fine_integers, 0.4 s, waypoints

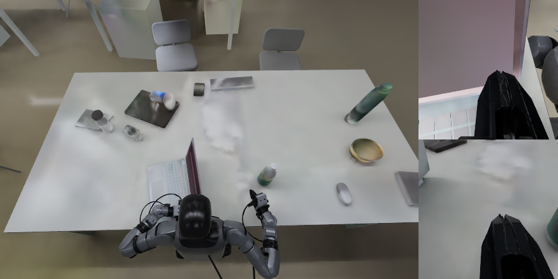R 198 -261 147, 90 33 -29, 33 -94 -4, 0. L 108 57 78, 3 -89 -46, -100 0 -6, 0. Camera -83 -29 1189, 50 -1 -87, -1 -100 1
19787,-26082,14712,-23209,-3635,-17146,0,10768,5721,7812,15393,-15998,10005,0

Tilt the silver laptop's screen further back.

19677,-25765,14378,-23135,-3893,-16964,0,11016,5582,7974,15355,-15921,10025,0
